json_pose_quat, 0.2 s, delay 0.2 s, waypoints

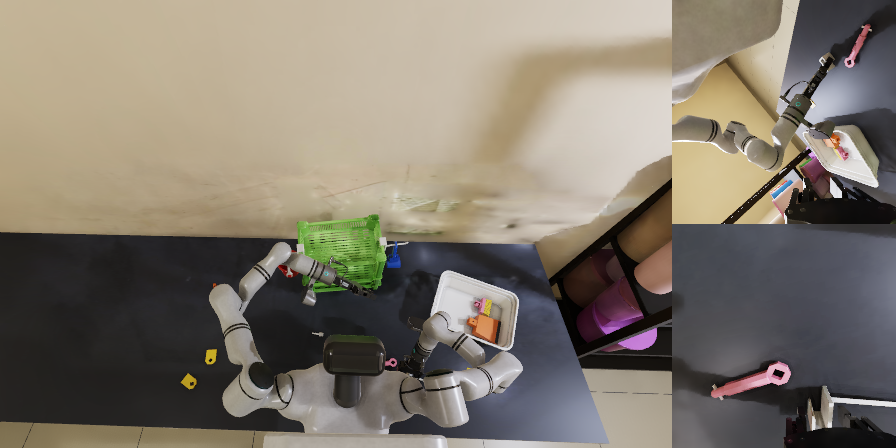R 118 -227 37, -32 18 -93, -22 -97 -11, 44. L 309 -75 335, -25 -90 -36, 63 13 -77, 28. Camera -126 14 1422, 54 2 -84, 3 -100 -1
{"right": {"position": [0.118, -0.227, 0.037], "rotation": [0.075, -0.978, 0.097, 0.170], "gripper": 0.044}, "left": {"position": [0.309, -0.075, 0.335], "rotation": [0.095, 0.348, 0.746, -0.559], "gripper": 0.028}}

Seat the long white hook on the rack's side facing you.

{"right": {"position": [0.117, -0.226, 0.035], "rotation": [0.077, -0.977, 0.103, 0.168], "gripper": 0.000}, "left": {"rotation": [0.096, 0.348, 0.746, -0.560]}}
